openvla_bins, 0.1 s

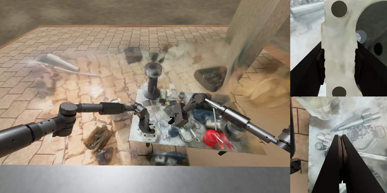R 188 194 873, -40 61 68, 8 -72 69, 0. L 37 251 931, 34 65 68, -6 74 -67, 24. Base. Camera 919, 0 -67 -74

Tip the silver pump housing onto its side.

128 128 128 128 128 128 0 128 128 128 128 127 128 0 128 128 128
